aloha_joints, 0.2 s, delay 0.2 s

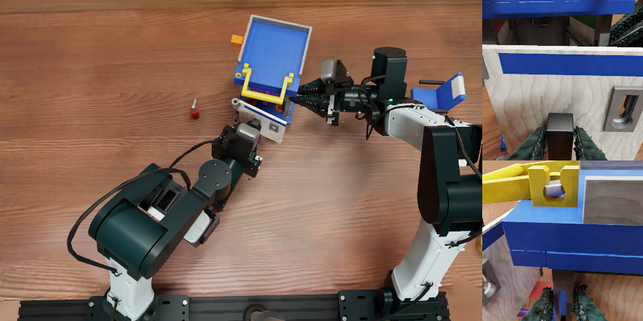R joints 2 116 63 13 -75 -40, 419 -81 142, 18 97 -17, 98 -18 0, 12. L joints -36 113 25 80 -7 0, 361 11 114, 87 -48 -12, -49 -87 -2, 16. Camera 18 46 899, 33 -1 -95, -3 -100 0
[-0.626, 1.977, 0.442, 1.404, -0.126, -0.002, 0.18, 0.028, 2.021, 1.103, 0.226, -1.317, -0.690, 0.13]

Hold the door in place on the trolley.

[-0.621, 1.963, 0.474, 1.399, -0.134, 0.000, 0.00, 0.028, 2.021, 1.103, 0.226, -1.317, -0.690, 0.00]
